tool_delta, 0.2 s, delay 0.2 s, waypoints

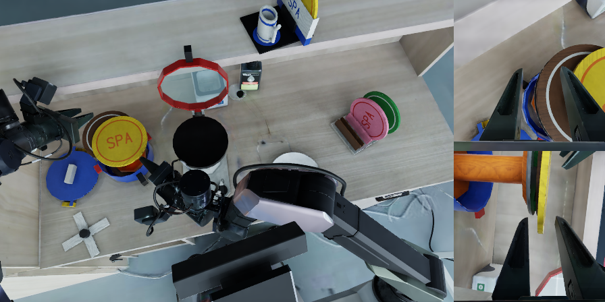R -184 628 211, -77 16 62, -12 -99 10, 22. L -333 600 323, 41 58 70, 90 -13 -41, 32. Camera 792, 0 93 36, 100 0 0

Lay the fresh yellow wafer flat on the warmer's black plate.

R501500519500500500501 L500500500501500501501
